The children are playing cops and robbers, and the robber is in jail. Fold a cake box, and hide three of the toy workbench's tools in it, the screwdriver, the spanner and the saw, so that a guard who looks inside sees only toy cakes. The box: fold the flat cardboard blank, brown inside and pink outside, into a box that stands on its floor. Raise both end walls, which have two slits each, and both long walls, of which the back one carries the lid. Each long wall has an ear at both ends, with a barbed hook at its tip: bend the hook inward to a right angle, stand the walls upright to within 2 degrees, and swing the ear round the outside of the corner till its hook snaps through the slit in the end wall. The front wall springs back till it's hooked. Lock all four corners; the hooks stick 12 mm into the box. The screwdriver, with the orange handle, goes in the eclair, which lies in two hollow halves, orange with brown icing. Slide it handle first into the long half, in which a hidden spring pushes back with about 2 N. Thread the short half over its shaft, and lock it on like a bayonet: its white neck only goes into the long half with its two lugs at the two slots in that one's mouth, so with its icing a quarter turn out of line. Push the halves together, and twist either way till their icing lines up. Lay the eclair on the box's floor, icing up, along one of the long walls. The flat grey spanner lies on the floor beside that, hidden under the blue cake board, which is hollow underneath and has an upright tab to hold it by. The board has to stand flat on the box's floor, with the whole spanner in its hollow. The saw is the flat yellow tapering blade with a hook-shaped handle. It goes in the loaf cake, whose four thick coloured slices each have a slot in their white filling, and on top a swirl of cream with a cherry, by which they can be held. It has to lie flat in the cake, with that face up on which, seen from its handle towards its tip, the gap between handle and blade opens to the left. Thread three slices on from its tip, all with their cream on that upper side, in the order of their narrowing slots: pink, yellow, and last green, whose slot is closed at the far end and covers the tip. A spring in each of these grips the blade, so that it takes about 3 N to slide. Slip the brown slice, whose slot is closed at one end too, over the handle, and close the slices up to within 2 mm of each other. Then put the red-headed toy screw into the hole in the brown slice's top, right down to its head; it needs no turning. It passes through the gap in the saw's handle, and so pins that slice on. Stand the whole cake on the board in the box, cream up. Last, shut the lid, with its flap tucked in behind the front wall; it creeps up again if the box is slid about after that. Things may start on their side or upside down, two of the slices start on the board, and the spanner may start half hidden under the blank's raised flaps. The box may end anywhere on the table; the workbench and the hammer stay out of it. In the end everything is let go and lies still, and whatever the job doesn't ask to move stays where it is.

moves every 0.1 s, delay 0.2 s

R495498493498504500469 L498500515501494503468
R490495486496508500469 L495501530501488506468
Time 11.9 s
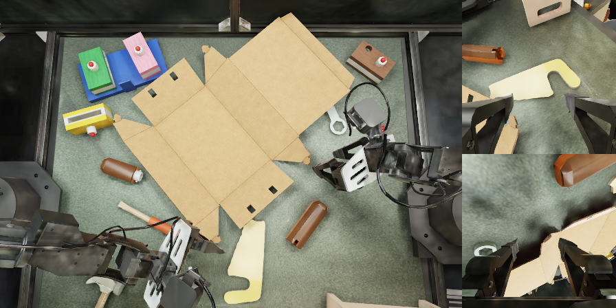C579 R552663275450584520421464451057 L498658222572565479540485590058

R487493484497505500480 L495499534500486506481
R485491489498507501500 L495494537498486507500
R489492496499505501500 L497494523499491505500
R491493499 L501493510501494500500
R490493500499505501500 L501492516502491500500
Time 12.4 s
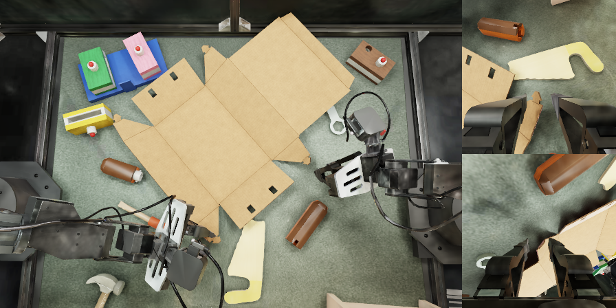C579 R550663270453586521414462465027 L495660234567573489529488595027

R490492498498509501500 L501491522503489501500
R488491496497511501500 L498492534504487504500
R487491496497513501500 L498491542504487505500
R487491497497512501500 L499490539502487505500
R487491497497512501500 L498491538499486505500
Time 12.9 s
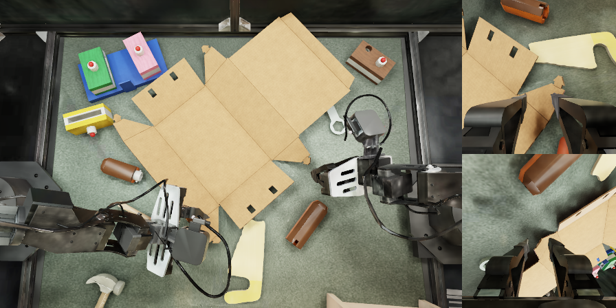C579 R548662269457587523410461479027 L492661243562579500515488598027

R486490497496513502500 L497490538498486505500
R486491496497511502500 L498490536498486505500
R487492496497512501500 L497490537497486505500
R486492495496513501500 L497490538497487505500
R487493495496512501500 L496492536497487505500
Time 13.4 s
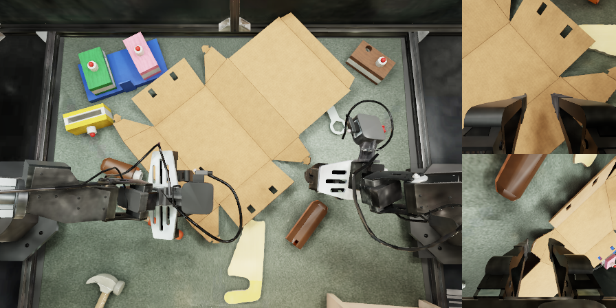C579 R544660268462589526408460501027 L489661260551585511496490599027

R487494496496512501500 L497492537496487505500
R487494496496512502500 L496494538495488506500
R487495495496512501500 L494495541494487506500
R487495495496513501500 L493496542493486506500
R487495495496513501500 L493496541493487505500
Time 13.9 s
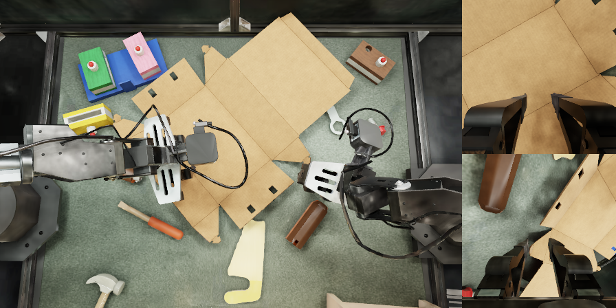C579 R541660266468591527411461525027 L484660278537592515476495597027

R487495495496513502500 L493495542493488505500
R486496495496514502500 L494495542491489505500
R486497493495514502500 L495495541489489505500
R487497494496512501500 L497495534491491503500
R487497494496512501500 L498495534490492502500
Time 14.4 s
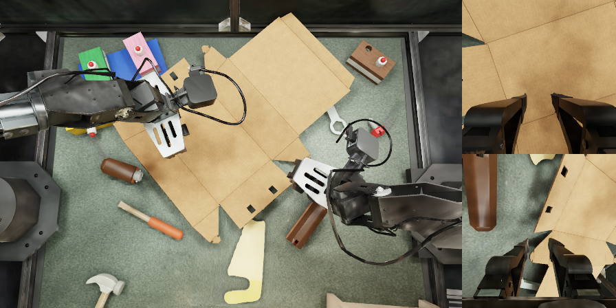C579 R537660265474593527419464546027 L479661294526596509460502592027

R486499493495514501500 L499495536489492502500
R487498494496512502500 L499495533490493502500
R488498494496511502500 L498494536490493501500
R489498494496511501500 L499493535490494500500
R488497495497511501500 L499493534491494499500
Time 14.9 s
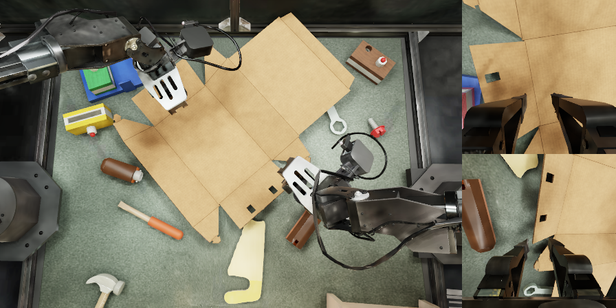C579 R533662262480595525431468565027 L476661311519598495447515584027

R490496496498508501500 L498494527494495499500
R493496497499504502500 L501494522495497499500
R495495498 L503494519495498499500
R495494498 L503495517495498498500
R495494498 L503494516497498498500
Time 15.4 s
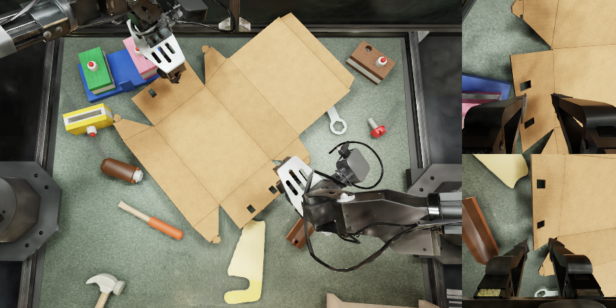C579 R532663261483596524439470574027 L474662321518597484441523577027

R495494498 L503494514498499498500
R496495499 L504493512498500498500
R497496499 L504493511498499498500
R498496500 L503493511
R499497500 L503493511499499498500
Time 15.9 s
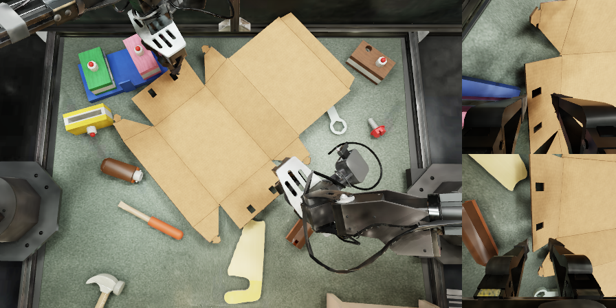C579 R531662261482595524439470574027 L473662326518596479439527574027

L503492509
R500498500 L503492507
R499498500 L504492504
L505491503
L505491503
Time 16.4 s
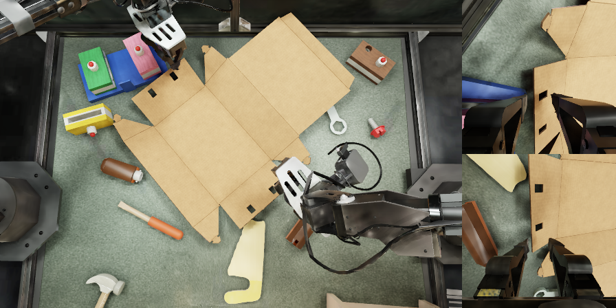C579 R530662261482595524440470574027 L473663328518596477437529572027

L504492502
L502495501
L502496501
L501496501
L501496501
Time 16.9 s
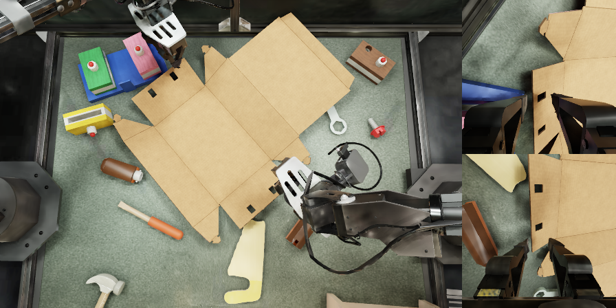C579 R530662261481595524440470574027 L474662329519596477438530573027

L500497501
L501497500
L500497500
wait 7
R500508500 L499507499
R500515501 L499513498
R501523501 L499518497
